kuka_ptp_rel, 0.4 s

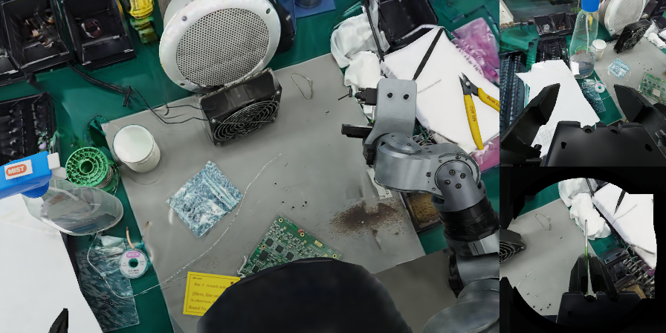R joints -25 -34 -6 -20 106 58 -85, 281 -223 81, 53 -24 -81, -41 -91 0, 4. L joints 14 38 75 -51 -14 78 -85, 156 281 185, 77 -30 -57, -34 -94 4, 82. Camera 113 26 714, 25 -8 -96, -29 -96 0

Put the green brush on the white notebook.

R: PTP_REL {A1 -8.47, A2 -2.68, A3 -4.23, A4 17.27, A5 -13.04, A6 0.55, A7 11.52}
R: GRIP(0.0)
